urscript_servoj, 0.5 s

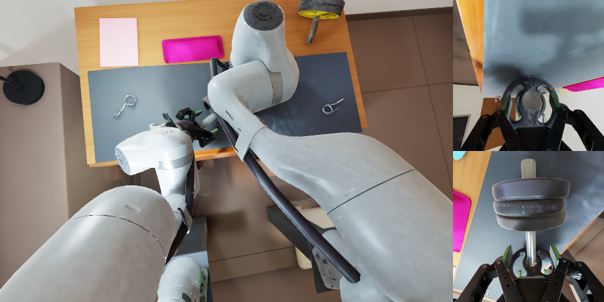R joints 52 44 -33 -84 26 121 72, 638 19 118, 0 0 -100, -85 -53 0, 82. L joints -6 21 -4 -130 -99 149 -40, 565 135 68, 37 -60 -71, 85 53 0, 83. Camera 396 136 737, 7 -8 -99, -14 -99 7
servoj([0.9104, 0.7667, -0.5768, -1.4718, 0.4605, 2.1043, 1.2527]) # right
rq_move(15) # right
servoj([-0.1064, 0.3741, -0.0770, -2.2703, -1.7229, 2.6037, -0.6974]) # left
rq_move(13) # left

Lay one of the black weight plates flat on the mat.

servoj([0.9145, 0.7533, -0.5784, -1.4881, 0.4596, 2.1026, 1.2494]) # right
rq_move(13) # right
servoj([-0.1057, 0.3622, -0.0769, -2.2804, -1.7183, 2.6016, -0.7047]) # left
rq_move(15) # left
